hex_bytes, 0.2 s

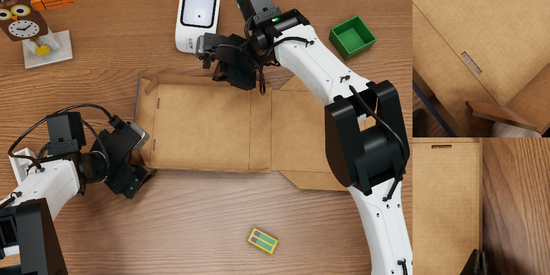R -9 860 430, -59 81 2, 6 2 100, 3. L -174 880 252, 49 81 34, 71 -14 -69, 84. Camera 905, -4 95 32, 100 4 0

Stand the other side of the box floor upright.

800800800800800800FFF8037FC8018008008001C0
